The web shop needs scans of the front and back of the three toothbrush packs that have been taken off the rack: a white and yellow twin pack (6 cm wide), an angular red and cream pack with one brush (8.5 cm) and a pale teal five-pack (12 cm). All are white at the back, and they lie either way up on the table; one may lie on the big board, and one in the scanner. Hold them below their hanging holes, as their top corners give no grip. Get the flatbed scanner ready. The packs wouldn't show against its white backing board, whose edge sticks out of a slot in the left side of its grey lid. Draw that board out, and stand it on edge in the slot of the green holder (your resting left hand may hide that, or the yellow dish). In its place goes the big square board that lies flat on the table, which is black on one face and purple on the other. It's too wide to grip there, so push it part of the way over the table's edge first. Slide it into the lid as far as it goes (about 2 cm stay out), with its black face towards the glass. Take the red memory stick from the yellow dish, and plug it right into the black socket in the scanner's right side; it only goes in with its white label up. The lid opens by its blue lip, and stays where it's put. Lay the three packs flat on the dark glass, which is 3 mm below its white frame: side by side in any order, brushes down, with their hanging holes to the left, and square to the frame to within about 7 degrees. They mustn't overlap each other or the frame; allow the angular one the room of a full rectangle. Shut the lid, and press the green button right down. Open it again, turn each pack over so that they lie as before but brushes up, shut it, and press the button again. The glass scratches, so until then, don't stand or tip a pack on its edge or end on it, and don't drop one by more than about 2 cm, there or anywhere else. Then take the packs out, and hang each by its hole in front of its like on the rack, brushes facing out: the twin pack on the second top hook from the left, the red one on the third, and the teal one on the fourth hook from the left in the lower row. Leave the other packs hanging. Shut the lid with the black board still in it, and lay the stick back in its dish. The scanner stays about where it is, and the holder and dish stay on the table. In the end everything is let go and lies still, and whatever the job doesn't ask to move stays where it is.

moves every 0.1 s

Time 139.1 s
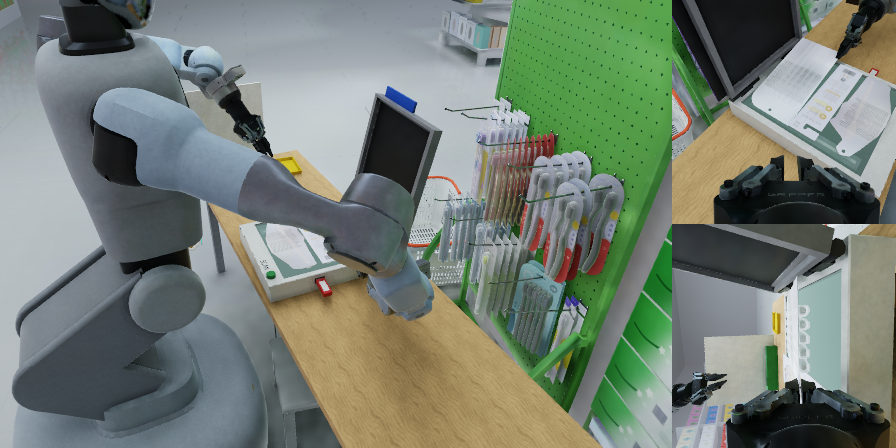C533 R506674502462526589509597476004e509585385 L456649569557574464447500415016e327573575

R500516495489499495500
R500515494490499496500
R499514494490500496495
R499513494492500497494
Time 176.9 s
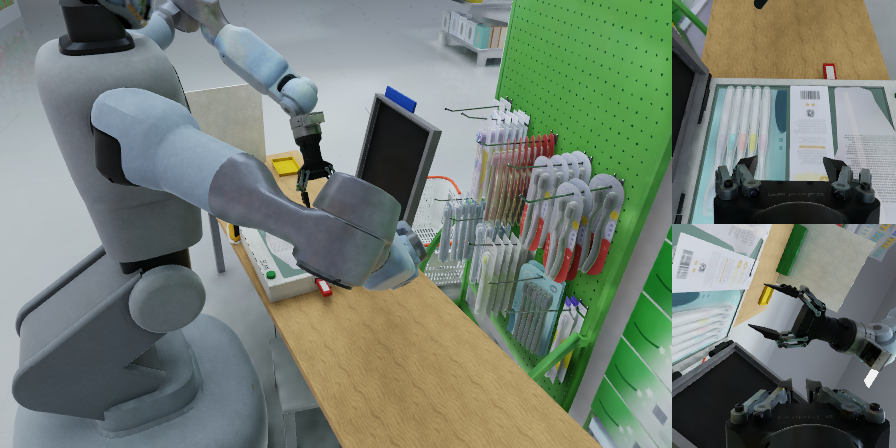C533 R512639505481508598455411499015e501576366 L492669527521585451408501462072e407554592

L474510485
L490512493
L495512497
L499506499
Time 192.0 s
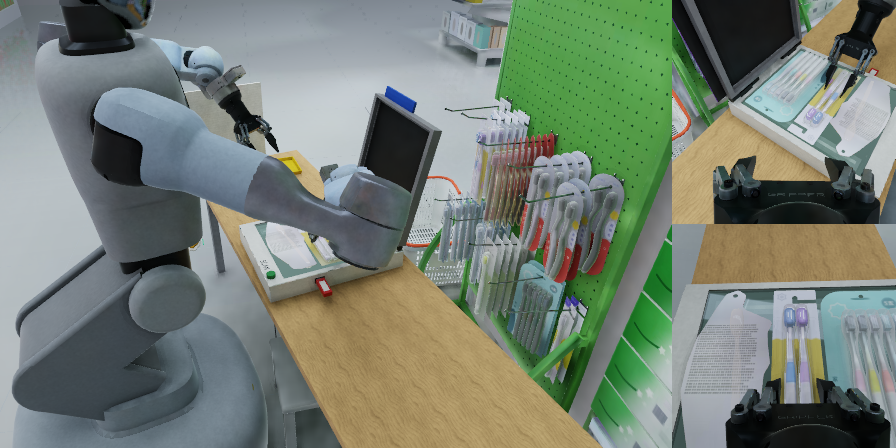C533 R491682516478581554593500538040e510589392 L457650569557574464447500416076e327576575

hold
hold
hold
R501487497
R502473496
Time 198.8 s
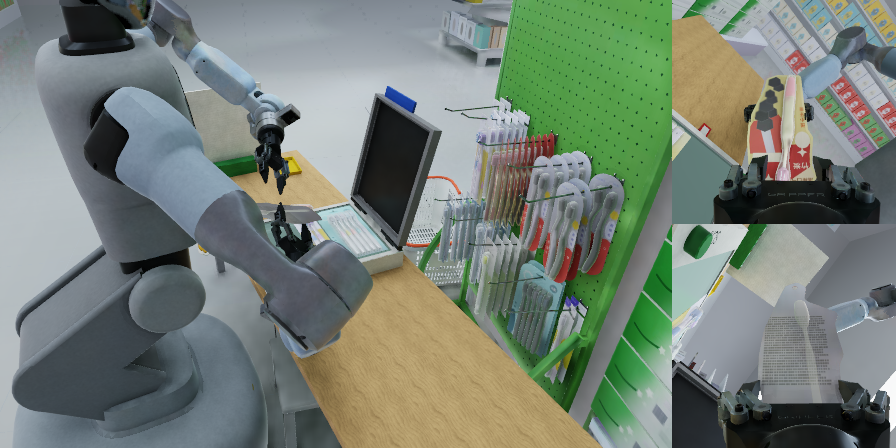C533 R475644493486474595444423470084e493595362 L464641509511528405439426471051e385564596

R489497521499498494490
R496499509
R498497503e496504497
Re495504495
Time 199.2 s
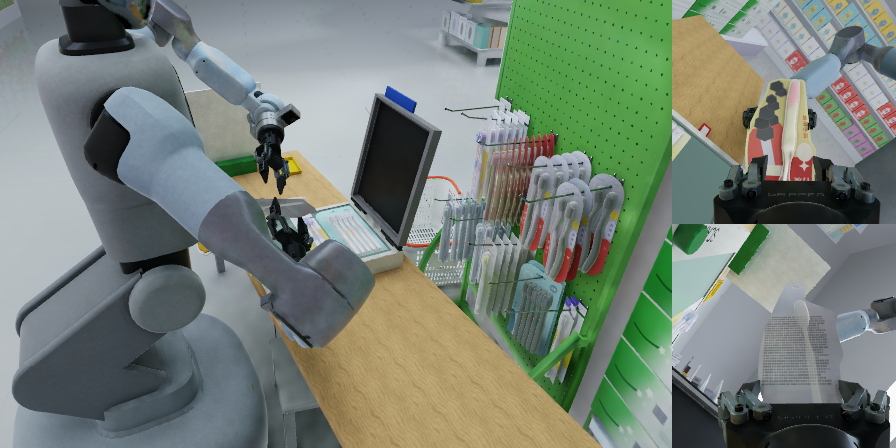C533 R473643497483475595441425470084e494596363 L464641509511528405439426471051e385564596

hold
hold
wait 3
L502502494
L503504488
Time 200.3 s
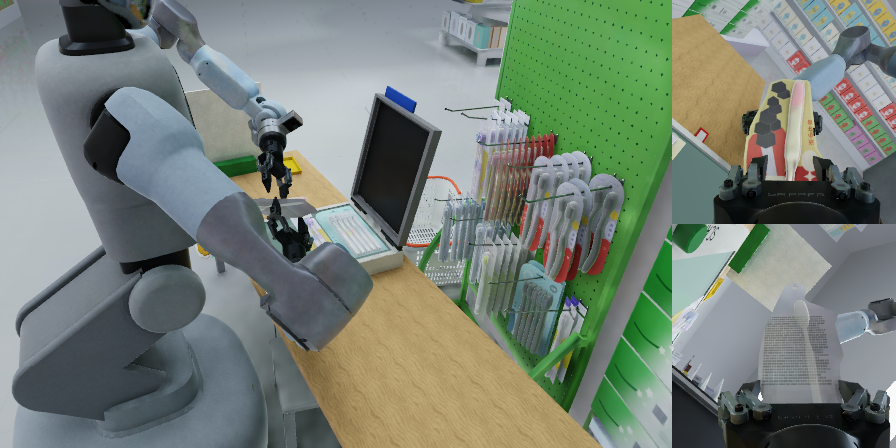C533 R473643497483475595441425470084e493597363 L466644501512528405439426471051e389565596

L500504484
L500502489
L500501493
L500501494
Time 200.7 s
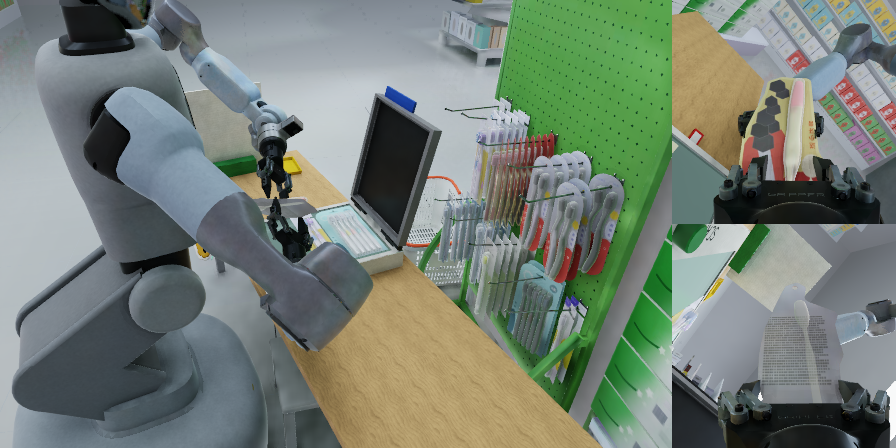C533 R473643497483475595441425470084e493597363 L466645497512528405439426471051e391566596

L500501496
L499500497
L499500499500500500460
L499500499499500500460
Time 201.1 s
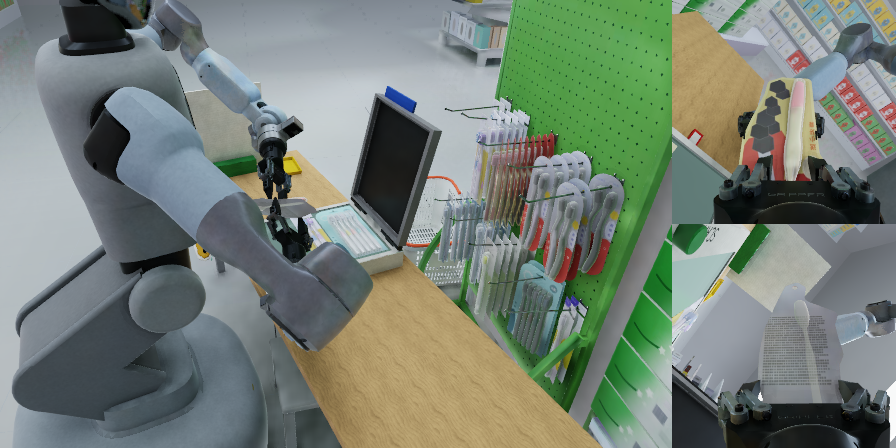C533 R473643497483475595442425470084e493597363 L466645497512528405439426471040e392566595

L499500499499500500461
L499500500500500500471
L499500500500500500471
L499500500500500500471
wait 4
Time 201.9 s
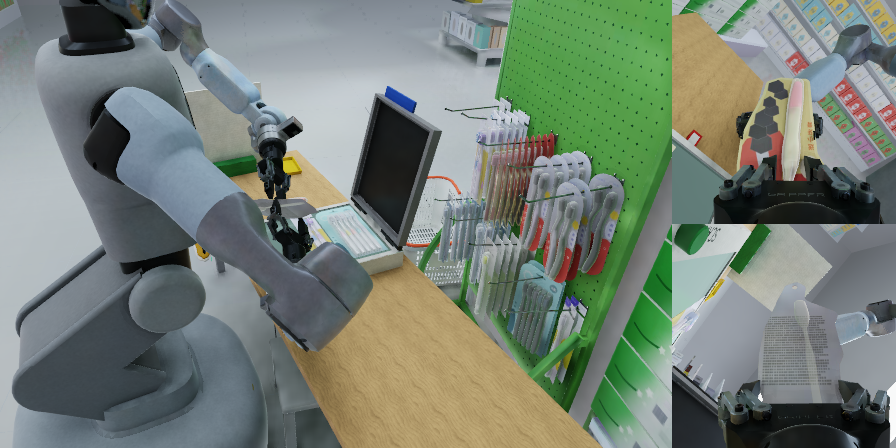C533 R473644497484476596441424471084e493597363 L466645497512527405439426471030e391567595

R500499500500500500515
R500499500500500500515
R500499500500500500513
R501502500500500500505
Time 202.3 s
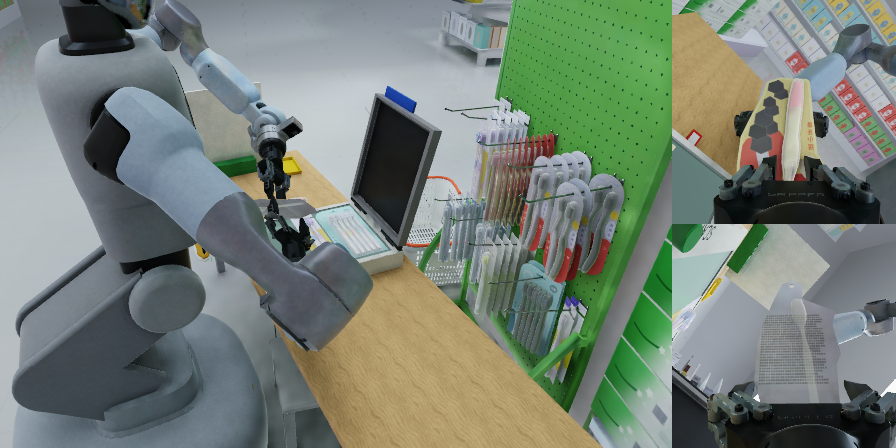C533 R473643497483475595442425470097e493597363 L466645497512527405439426471030e391567596

R501502500
R501503500
R501503499
R502505494
R503506490
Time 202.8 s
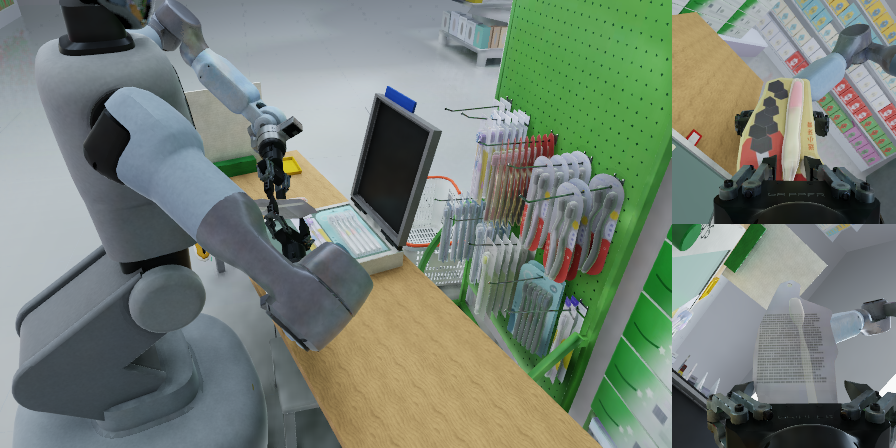C533 R473642496483474595442425469097e493597363 L466645497512527405439426471030e391567596

R506510477
R507513466e482497477
R508516464497502502500e479497475
R509514468497502503500
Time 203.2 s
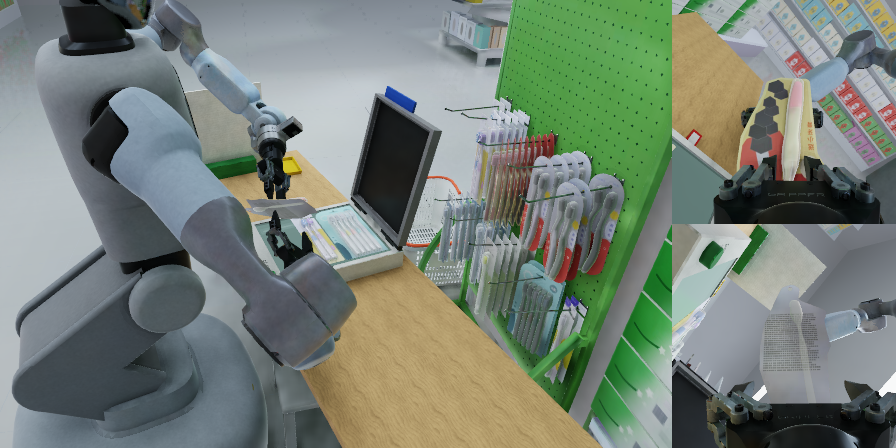C533 R475646484484474595443424470097e487595355 L466645497512527405439426471030e391567596

R511510474495504510500
R515509478493506516500
R513507482491508524500
R515506485490510530500e481482478
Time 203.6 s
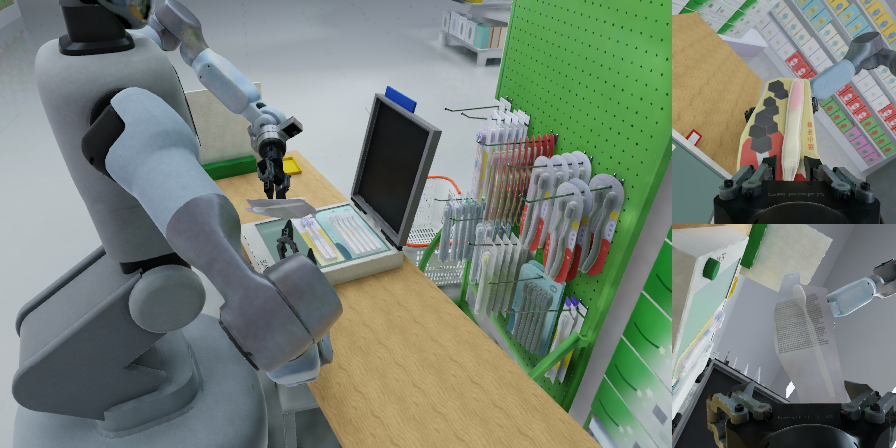C533 R482648475500482598464408483097e482589349 L466645497512527405439426471030e391567596

R512504487490509530500e481480479
R512502489491508528500
R512500491491508527500
R512501491491509526500
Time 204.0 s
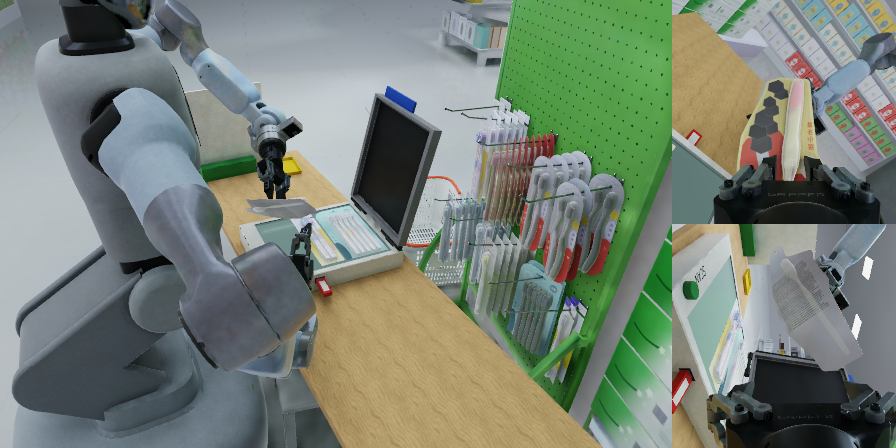C533 R488650471516497599499400497097e476581342 L466645497512527405439426471030e391567596

R512500491492509526500 L500503502503501498490
R511500492492508527500 L500506504506502497490
R512499492491508526500 L501513508513504492490
R512498492492508526500 L501519511519506489490
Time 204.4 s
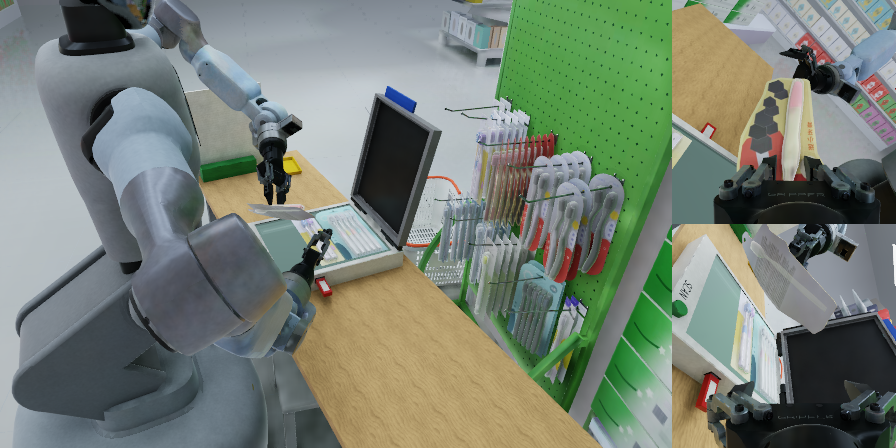C533 R494652467527518594539408506097e469570337 L465649499510537408434433466030e391565596

R511497492492508526500 L501520512522508486490
R512498492492508525500 L500522513524509485490
R512497492492507525500 L500522513524508485490
R513498492492507526500 L500522513524508485490
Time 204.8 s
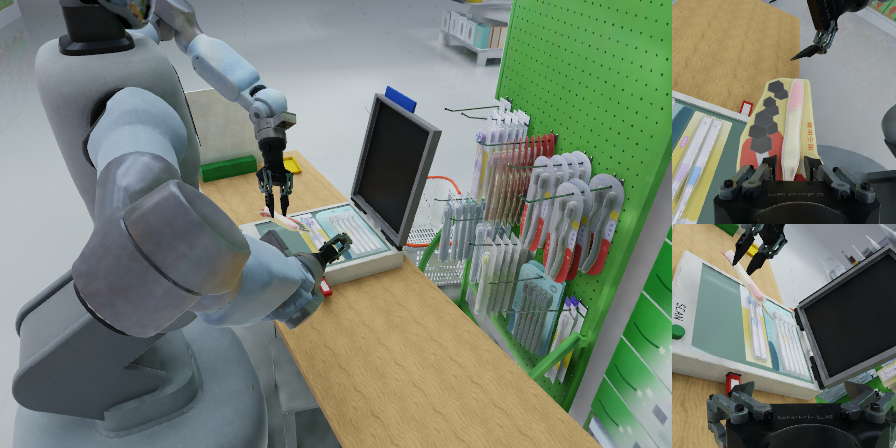C533 R500653462526543586577437509097e461560333 L466661507512567427416467456030e389560595

R515497492492508525500 L499523513524509485490
R515498492491508524500 L499524513524509485490
R515498491491508524500e500497501 L499522512518507489490
R516498490492508525500e506501502 L498520510512505493490
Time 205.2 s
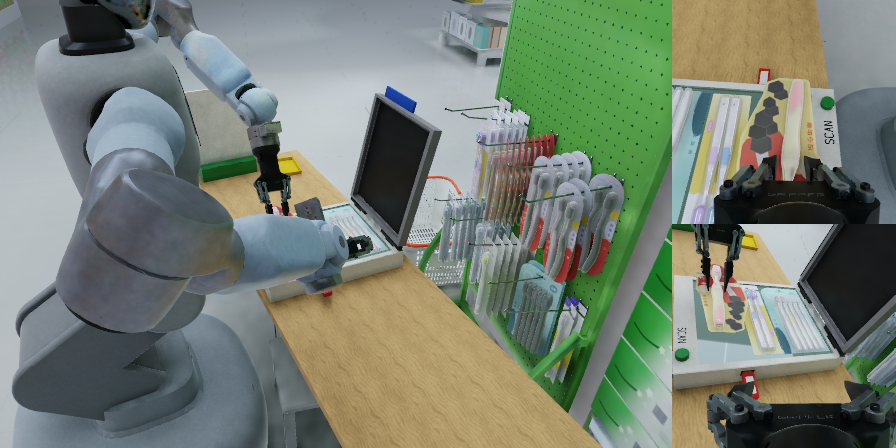C533 R504652459515562577596472503097e459559333 L467671514520583449408497460030e389558595

R516502490492508523500 L501521513506502496490
R516501491492507521500 L500521513
R512500494495505514500 L501515510
R512499496497503508500 L500506504
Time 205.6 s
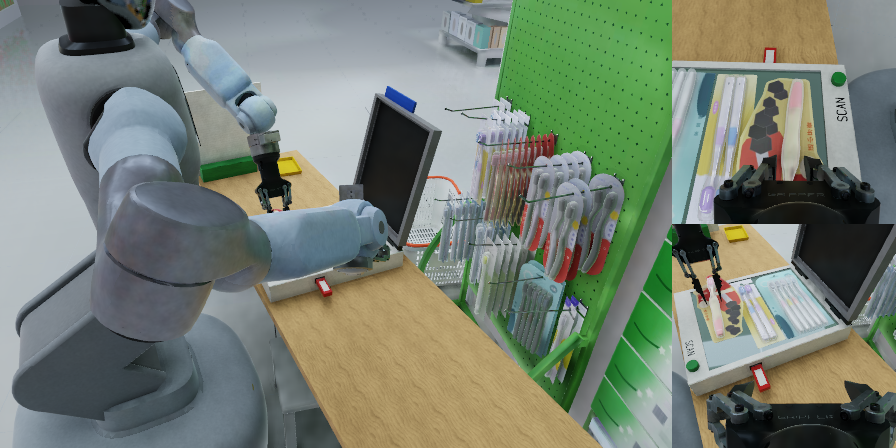C533 R509653456504571570600499496097e462562334 L467677518521585451408500461030e389559595

R504501497498501504500
R504499499
hold
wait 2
L500503493
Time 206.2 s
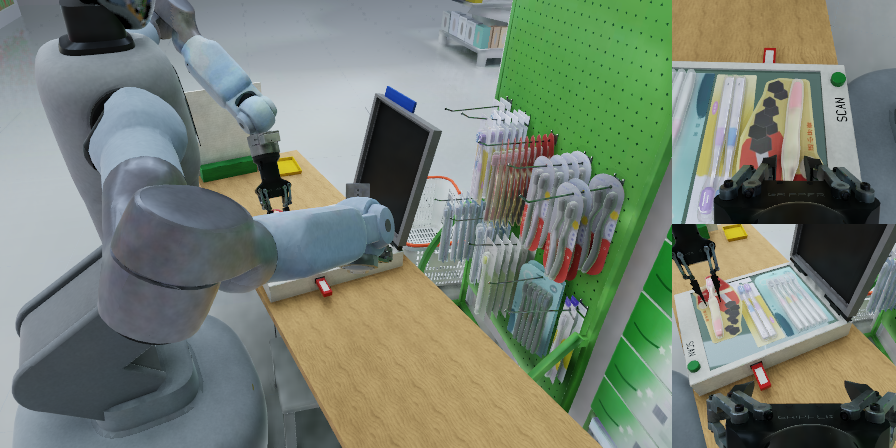C533 R510652456503572570600501495097e463563334 L467677518521585451408500461030e389559595

L499506487
L498506483500501500490
L498506483
L499506489
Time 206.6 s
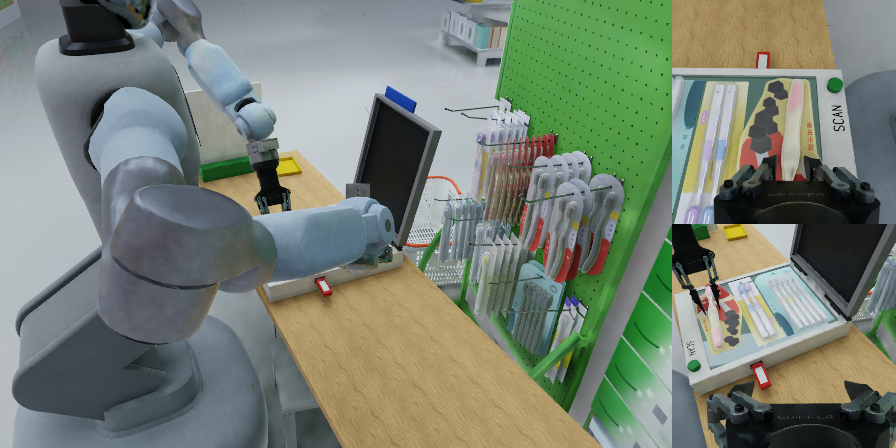C533 R510652456503572569600501495097e463563334 L467680512521585451408501462030e394561595

L498506495
L500508500
L501510500
L501508501
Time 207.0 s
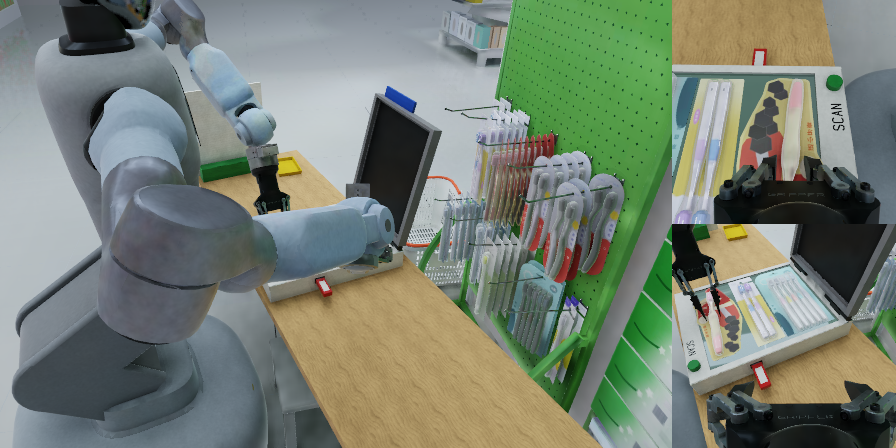C533 R510652456503572569600501495097e463563334 L467683511521585451408501462030e396562595

L500504500
L501502501
hold
hold
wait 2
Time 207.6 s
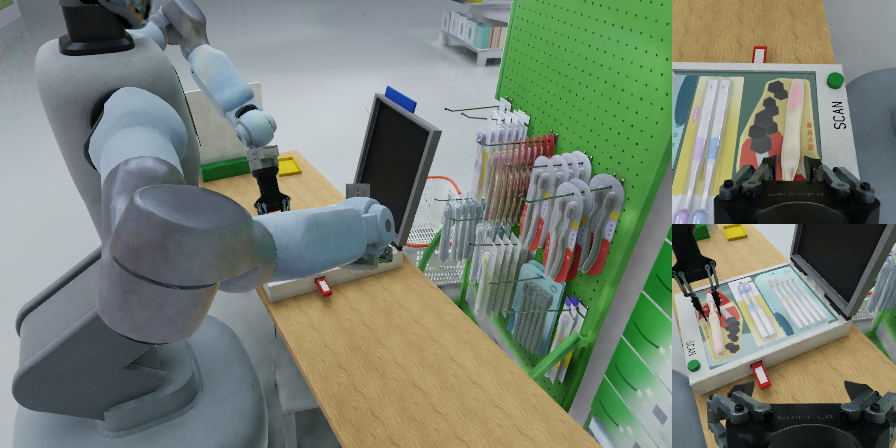C533 R510653456503572569600501495097e463563334 L467684511521585451408501462030e396563595

R494503502500500500460 L500500500500500500517
R488506504500499500460 L500500500500500500517
R470512510499497501460 L499486501500500500515
R458517515498496501460 L499473503500500500505
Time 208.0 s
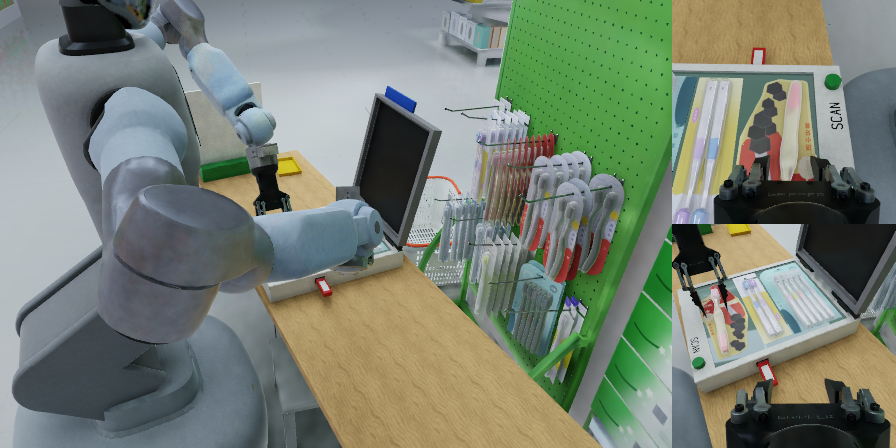C533 R504656458503573568600500496051e464564334 L466681512520585451407500462046e395561595

R445521520498494501460 L503463505
R441523521498494501460 L506460507
R437524522498494502471 L518456515500500497500
R437523522499493502485 L529455521500500495500
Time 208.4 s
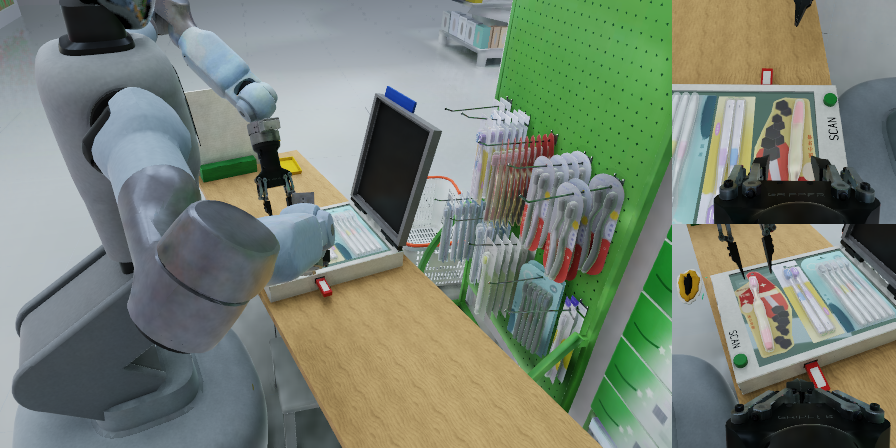C533 R482666466498575566600499504000e469570337 L469665516521584450407501463046e387555595

R442521520499494501500 L539452528500500494488
R448519517498495501500 L541450530500500495488
R462512512499496502500 L543449532501499494492
R475507508500497502500 L543449531501499494500
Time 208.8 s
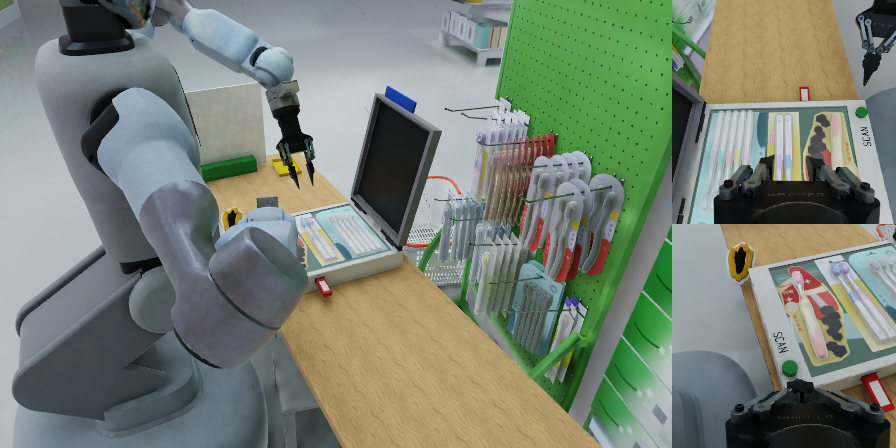C533 R466672472493576564599500510000e475579341 L483649525526583450407506463035e385551594

R490504503 L542449530500499494500
R494501502 L543448531500499494500
R498500501 L542449531500499495500
R498500501 L542449531500499494500
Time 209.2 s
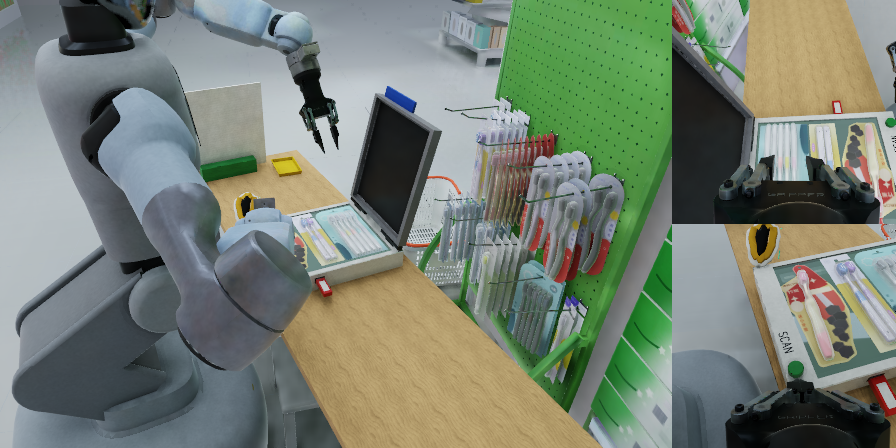C533 R464673472492576564599501511000e476580342 L501627538532580450408513463035e390544592

R498500501 L544445533500499494500
R498500501 L546442536500499494500
R498499500 L552437540501499493500
L555434543501499493500
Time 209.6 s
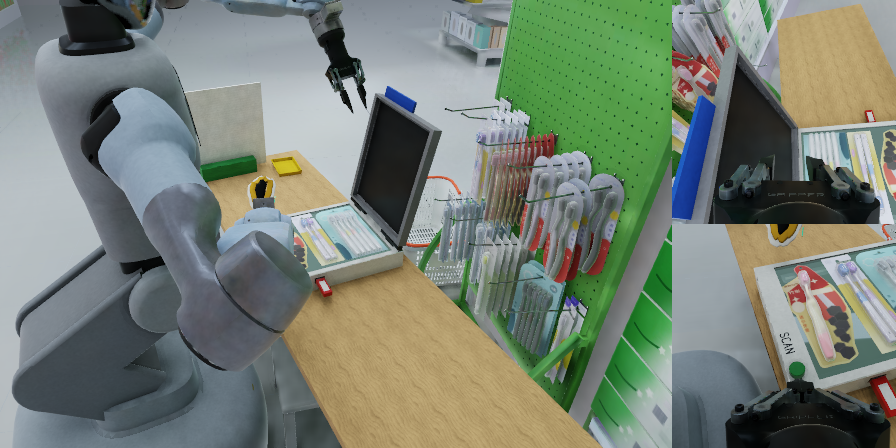C533 R464673473492576564599501511000e476580342 L519604551537578449409520464035e400539589

L551444538500499493500
L544456534500498494500
L533477528499498496500
L529487523499499496500
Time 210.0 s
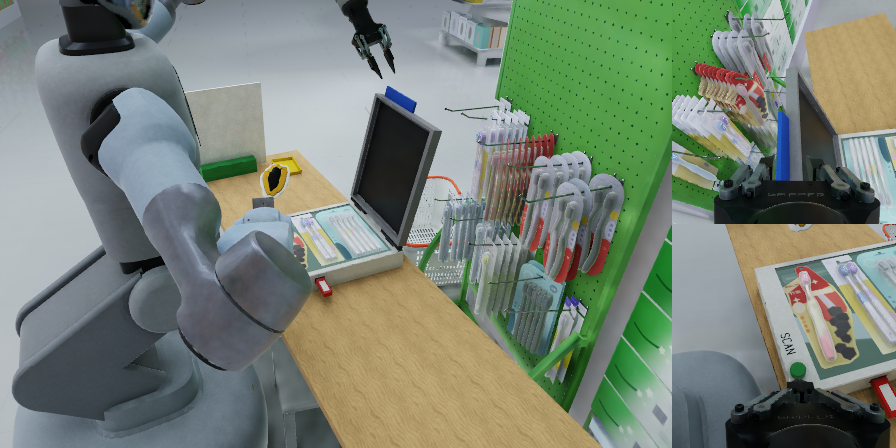C533 R463673473492576564599501511000e476580342 L536589563543575450411527464035e413536584

L520508518e520504493
L515520514500499498500e514506496
L505527509
L497526502
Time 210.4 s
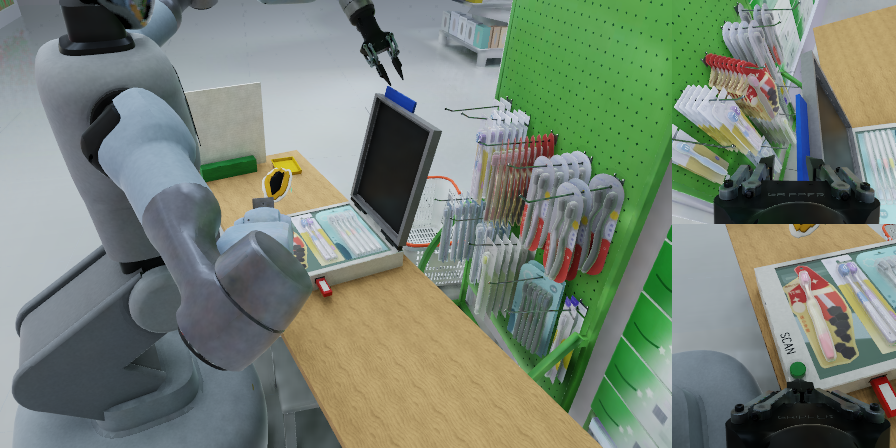C533 R463673473492576564599501511000e476580342 L541596567546574450412530463035e418539583

L494523498
L494522497
L496513498
L497505499
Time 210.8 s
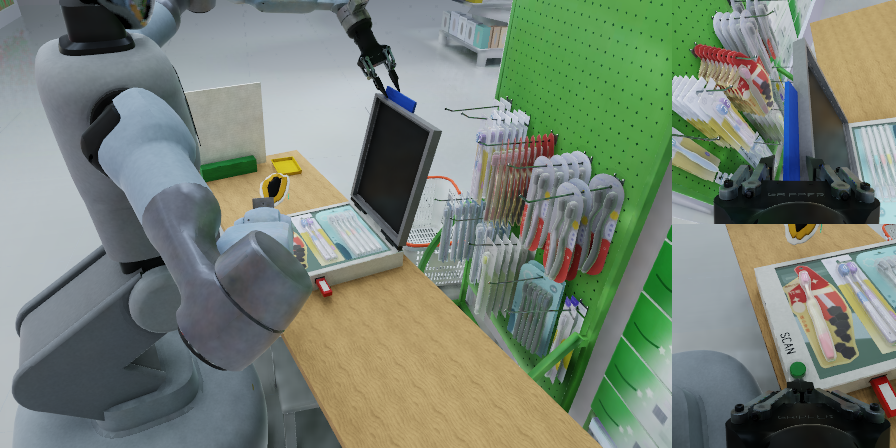C533 R463673473492576564599501511000e476580342 L539603566545574450412529463035e416541585

hold
hold
hold
L486496495500500499480
L473493489501500497480
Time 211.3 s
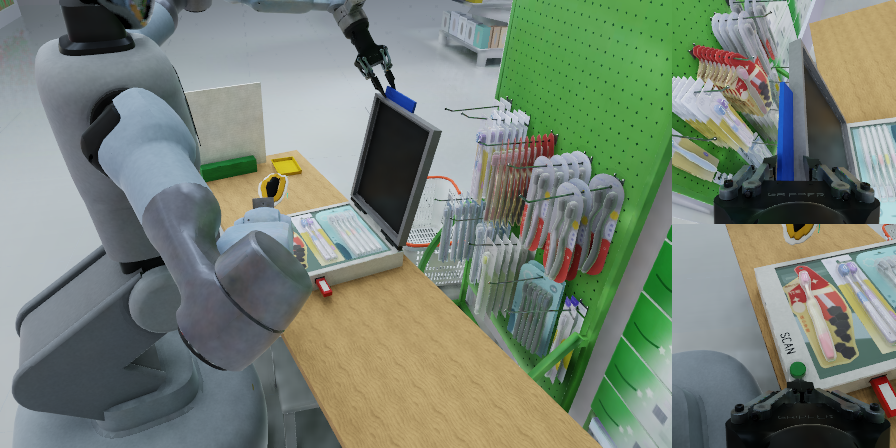C533 R463673473492576564599501511000e476580342 L538603566546573450412530463029e414540586

L462492483501500496486
L454494478501501497495
L449499475501502497500
L447502474501502497500
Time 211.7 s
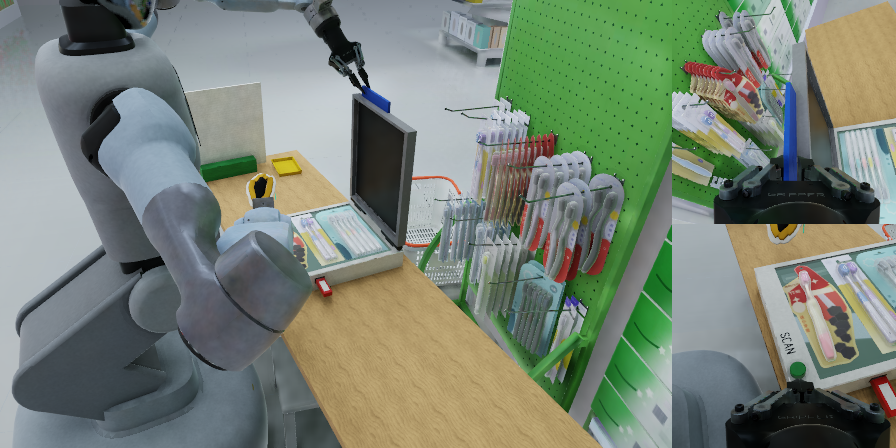C533 R463673473492576564599501511000e476580342 L520599559552570452415538463016e389541591

L446507473501502495500
L448511473500503494500
L448515473501503491500
L449519473503503488500
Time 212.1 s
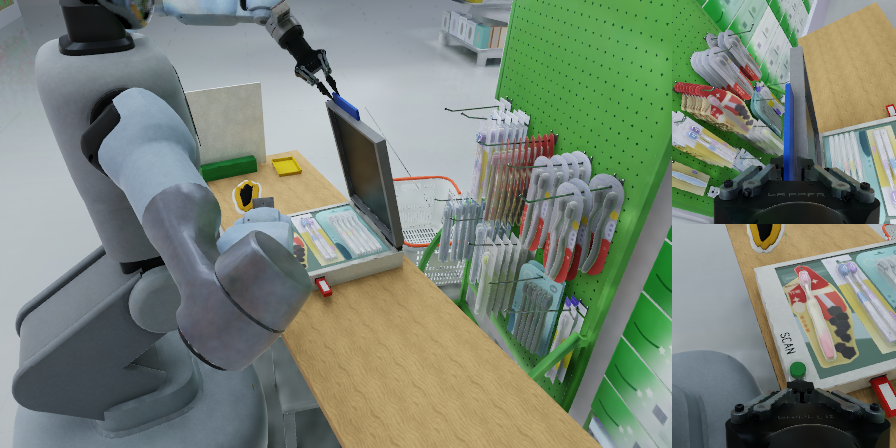C533 R463673473492576564599501511000e476580342 L501602551561564453421550466016e363553591

L449523472503503486500
L451525472503503484500
L452528472503504484500
L454531473503504485500
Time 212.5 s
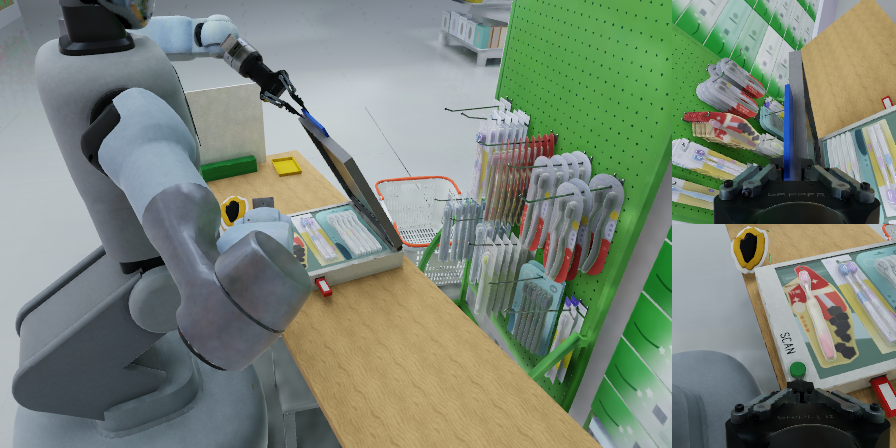C533 R463673473492576564599501511000e476580342 L483610543574549454436572473016e336576580

L457535474504503486500
L458537475504502486500
L461538478504501487500
L463540479503500488500
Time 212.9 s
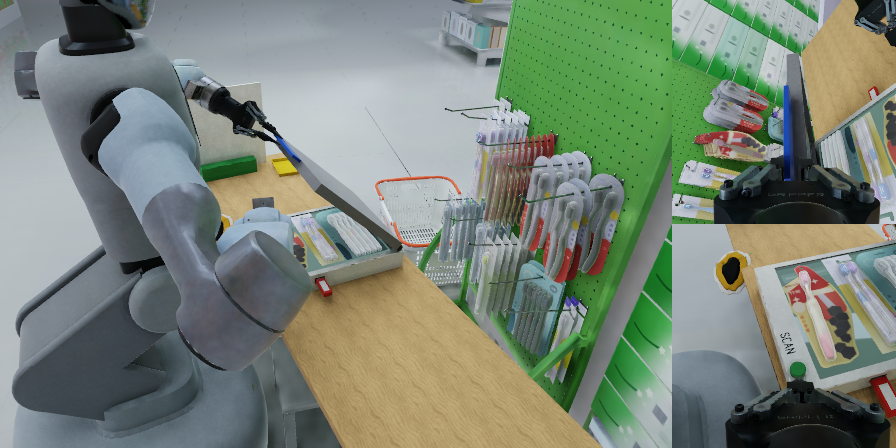C533 R463673473492576564599501511000e476580342 L467624536583536456453587482016e315592556

L467543481503500489494
L470544483503499489494
L473545486503498489500
L476546489503497489500e491517445
